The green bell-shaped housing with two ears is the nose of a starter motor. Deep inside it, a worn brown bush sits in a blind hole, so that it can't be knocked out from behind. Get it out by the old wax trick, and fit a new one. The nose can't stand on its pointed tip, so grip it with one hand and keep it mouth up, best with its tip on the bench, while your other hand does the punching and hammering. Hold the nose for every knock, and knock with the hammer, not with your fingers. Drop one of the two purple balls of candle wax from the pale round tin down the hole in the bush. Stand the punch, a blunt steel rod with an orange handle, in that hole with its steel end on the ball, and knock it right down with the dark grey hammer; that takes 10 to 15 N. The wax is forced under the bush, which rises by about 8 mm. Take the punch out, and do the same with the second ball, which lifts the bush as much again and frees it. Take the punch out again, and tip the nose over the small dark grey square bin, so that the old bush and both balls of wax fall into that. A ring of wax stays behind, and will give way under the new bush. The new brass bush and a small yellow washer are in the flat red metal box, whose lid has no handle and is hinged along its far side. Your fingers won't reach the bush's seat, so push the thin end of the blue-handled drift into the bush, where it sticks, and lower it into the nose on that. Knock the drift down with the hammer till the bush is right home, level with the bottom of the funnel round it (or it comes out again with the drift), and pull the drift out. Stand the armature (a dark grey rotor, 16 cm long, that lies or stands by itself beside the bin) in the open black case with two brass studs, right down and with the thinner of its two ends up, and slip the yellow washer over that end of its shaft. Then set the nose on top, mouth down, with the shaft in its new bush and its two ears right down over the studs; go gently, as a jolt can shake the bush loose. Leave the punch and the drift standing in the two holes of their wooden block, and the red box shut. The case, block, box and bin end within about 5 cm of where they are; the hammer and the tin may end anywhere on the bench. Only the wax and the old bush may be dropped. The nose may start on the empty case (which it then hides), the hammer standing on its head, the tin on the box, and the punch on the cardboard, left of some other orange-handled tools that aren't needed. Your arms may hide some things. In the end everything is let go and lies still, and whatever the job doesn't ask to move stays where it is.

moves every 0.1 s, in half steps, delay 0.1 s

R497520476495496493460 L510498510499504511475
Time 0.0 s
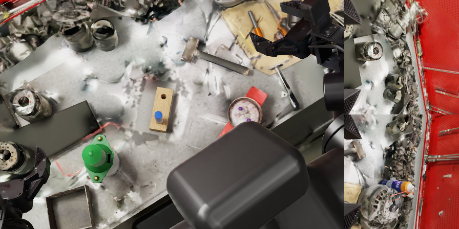C577 R552736362443559557570499571103e604725250 L408734281482555582598499522104e478728180

R496538452489492483460 L521498520498508521475
R494546443486488479460 L532500521498512521479
R494546443489488483460 L533502520498512521492e501478451
R497548442490490485462 L530502520498510521500e492474446
R499550438488490484472e541472483 L534506518498512521500
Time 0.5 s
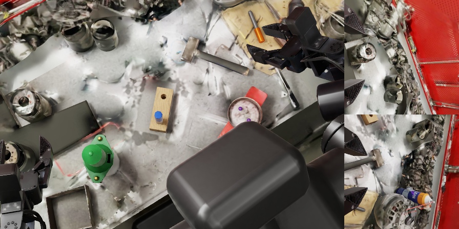C577 R551747349448572547564497577043e611721248 L413732286477552583597519515079e479725173

R499532459492492489485e532480495 L525504513499508515500
R501532460493492492495 L522506510501508512500e494480465
R503542452492492489500 L526498514504510518500e491472457
R503552443490490485500 L532504512503512520500
R501534460493492492500 L526508507501508512500
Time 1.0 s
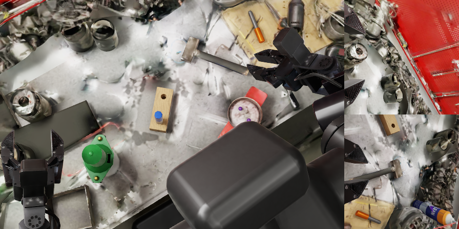C577 R551757337453580537558496581029e618715243 L420731291476545586593536507079e478719164

R503534461494494494500 L524508502505508507500
R507544454493492492500 L528498503513512509500e503466456
R506554442490492490500 L528506499513512509500e496460452
R506536460493494492500 L518510496507508508500
R504536459495494493500 L518508492511508501500
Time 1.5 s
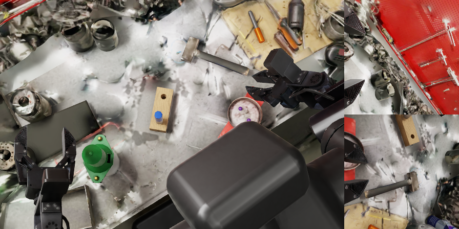C577 R552766328456585530553497585029e622711239 L425730292480535592590543504079e479713156

R507544454493492492500 L523498492518512500500
R509554441489492492500 L516504486518510500500e489474474
R507536465495494493500 L509508491510506498500e478478477
R505536462494494494500 L513508489509508496500
R507544454495492493500 L519494490517510493500
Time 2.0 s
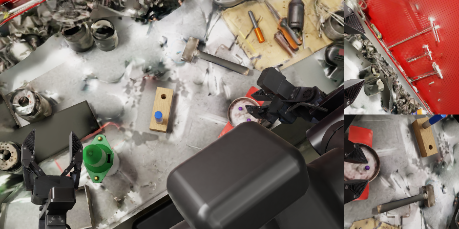C577 R553776317460589523548499588029e625706236 L431728290490519598591542501079e478709151

R509554444493492492500 L516500486517510493500
R507536461494494494500 L509502491512506495500e485494494
R505514482 L513500489514508487500e480494494
L525492484522516480500
L522496480521514473500
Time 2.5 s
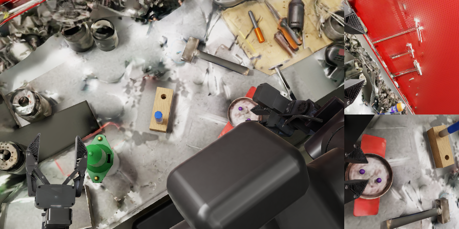C577 R554783309462591518545500590029e626704234 L436726287501502600595532499079e477708151

L518494480519512469500
L518490483517512468500
L516490483514512469500
L516488483515512467500
L515490485513512466500
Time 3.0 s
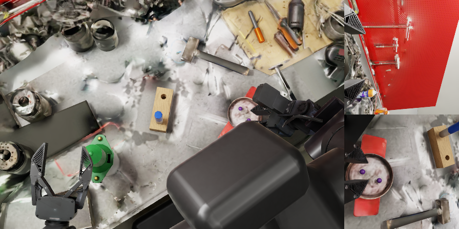C577 R554784309463591518544500590029e626704234 L440722281509484598600503491079e475708151

L516490488512512465500
L516488488512512465500
L516492488510510464500
L514492487510510464500
L516492488510510464500
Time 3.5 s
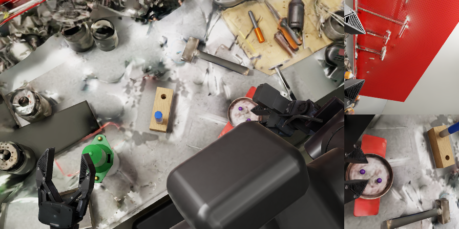C577 R554784309463591518544500590029e626704234 L442719278511471595595475482079e475708151

L515492490508510464500
L515492490508512464500
L515492490510512464500e513498498
L512494490508510464500e516500500
L509492491508508464500
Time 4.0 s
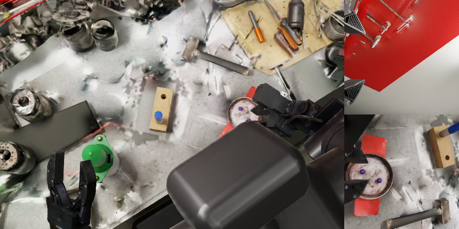C577 R554784309463591518544500590029e626704234 L444717275507459591577445469079e476707150

L511494492510508464500
L510496494508510464500
L510496494509510462500
L511496492510510464500
L510500494510510464500
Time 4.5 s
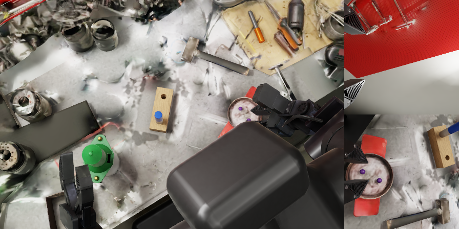C577 R554784309463591518544500590029e626704234 L446716273498450587552426458079e477706149

L509500496508510464500
L508502498508510464500
L509502496510510464500e512502502
L506504497511510463500e513504505
L502506496511508463500
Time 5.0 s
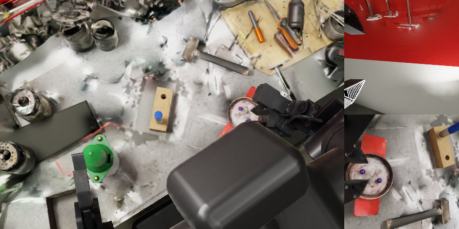C577 R554784309463591518544500590029e626704234 L447717272487445582520417448079e478706149

L503506499510508464500
L504508500510508464500
L504510500510510464500
L504512500511510463500
L502512501510508464500
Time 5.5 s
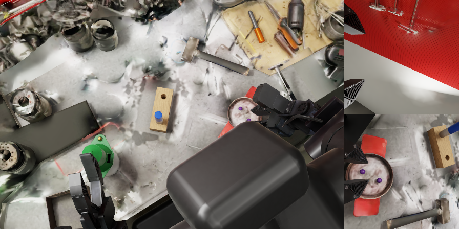C577 R554784309463591518544500590029e626704234 L448720271474444579488421440079e479707150

L503514504510508464500
L503516504513508464500
L503518504513508464500
L499520506510508464500
L499520506510508464500
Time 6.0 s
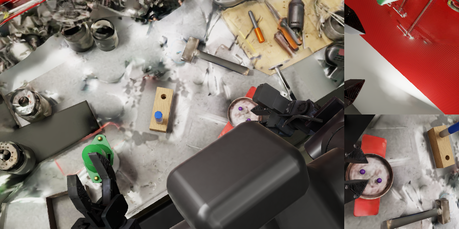C577 R554784309463591518544500590029e626704234 L447724272461447575459437434079e479710153

L502524510510508464500e508516515
L502526510511506463500e511518517
L499528511511504463500
L501530514511504463500
L500532516511504463500
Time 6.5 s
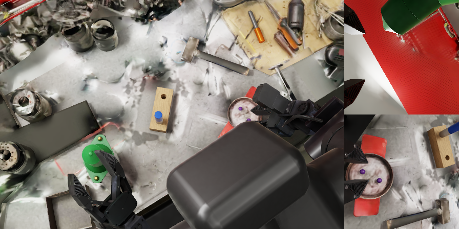C577 R554784309463591518544500590029e626704234 L447732274447456573438462432079e480713156

L500534516511504463500
L499532515509504466500
L501526514508502472500
L502520513507502479500
L502512508504502488500e486508509
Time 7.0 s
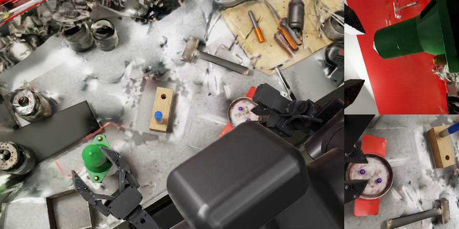C577 R554784309463591518544500590029e626704234 L447739277438467571429486431079e480717160

L501508507503502490500e485506508
L499510506504502488500
L501510507504502488500
L501512507502502488500
L503510506504500488500
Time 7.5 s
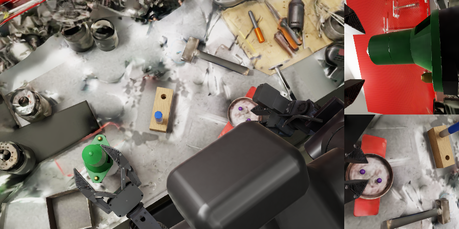C577 R554784309463591518544500590029e626704234 L446742278435472571427495432079e479718162

L503510506503500490500
L500508504502500492500
hold
hold
hold
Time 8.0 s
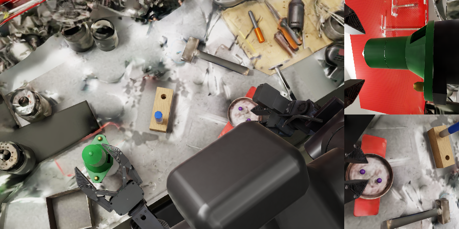C577 R554784309463591518544500590029e626704234 L446744279434474570427500431079e479719164

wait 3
R494516503 L502522505
R491530504 L502542510
R491532504 L499542511
R491526504 L499532511
R494516503 L501522507
R496512503 L500518504e484510517
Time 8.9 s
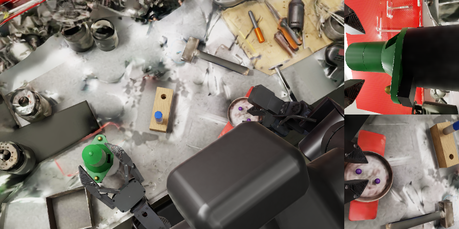C577 R553790310463591518544500590029e625706236 L447753281434475571427500432079e479723169

R497512501 L499516502e482508513
R498512499 L499514502
R498512499 L499512502
R498510499 L500512500
R496508498 L500510500
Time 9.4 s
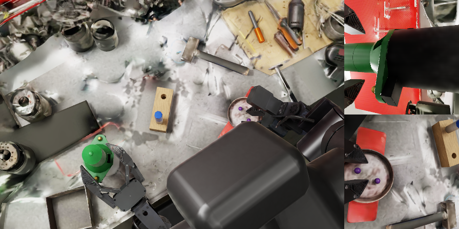C577 R553792311463591518544500590029e624707236 L447756281434475571427500432079e477724172

R496508498 L500512500
R498508499 L499510502
R498508499 L499504502e487502507
R501506498 Le487500502
R502506496e506498506
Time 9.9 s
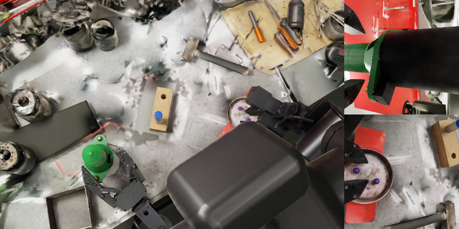C577 R552793311462591519544500590029e624707236 L447758281434475571427500432079e476725174

R502506496
R503506495
R503506495
R505506496
R505506496
R503506495
R503506495
R505506496
R505506496
R503506495
R503506495 L500500500501500498460
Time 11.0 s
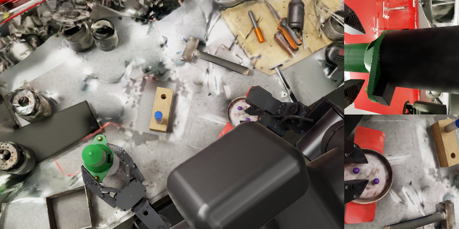C577 R552793311462591519544500590029e624707237 L447758281434474570427500432079e475725174

R505506496 L500500500501500498460
R505506496 L502500501500502500460
R503506495 L502500501500502500460
R503506495 L503500499500502500460
R505506496 L503500499500500500460
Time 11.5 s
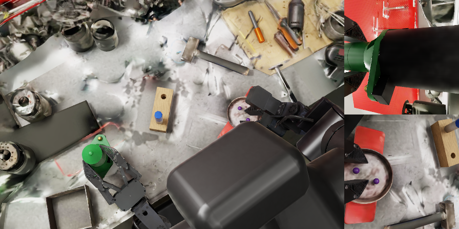C577 R552793311462591519544500590029e624707237 L446759281434475571427501432050e475725174

R505506496 L502500501500500500460
R503506495 L502486501
R503506495 L502472501
R505506496 L503462499
R505506496 L503462499
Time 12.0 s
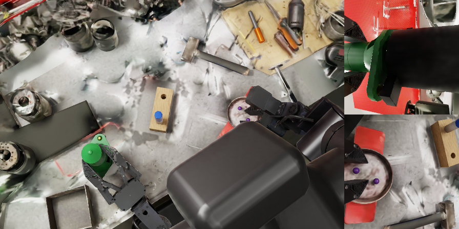C577 R552793311462591519544500590029e624707237 L446755281433475570427500431050e475724171

R503506495 L505458498497502510490
R503506495 L508452498491504520490
R505506496 L511466497488504527490
R505506496 L514482496487504534490
R503506495 L513490498486504535490
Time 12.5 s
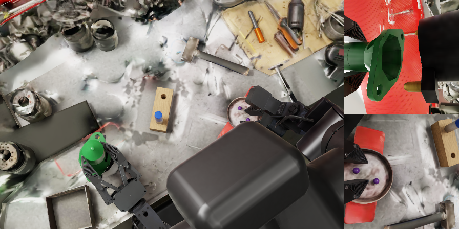C577 R552793311462591519544500590029e624707237 L449746281441469575427480435050e474720165

R503506495 L510490498484504534490
R505506496 L511492497485504533490
R505506496 L514492496487504534490
R503506495 L513494498486504535490
R503506495 L511496497486504535490
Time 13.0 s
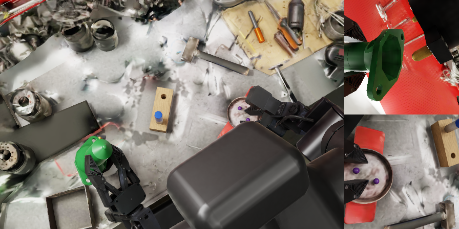C577 R552793311462591519544500590029e624707237 L453745281455463581436449442050e472717161

R505506496 L514498496487504534490e504488484
R505506496 L514498496487504534490e507486483
R503506495 L512500495485502533490
R503506495 L511502497486504535490
R505506496 L514502496486504535490
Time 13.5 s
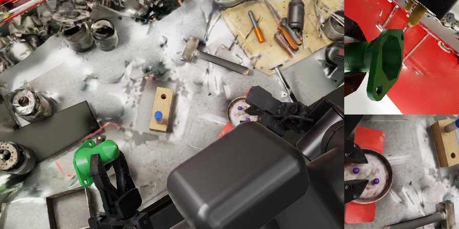C577 R552793311462591519544500590029e624707237 L456745281469463587453426452050e471714158

R505506496 L512504495486504535490
R503506495 L514504494487504534490
R503506495 L512506495488504535490
R505506496 L514506496488504535490
R505506496 L513508498486502535490e510490490
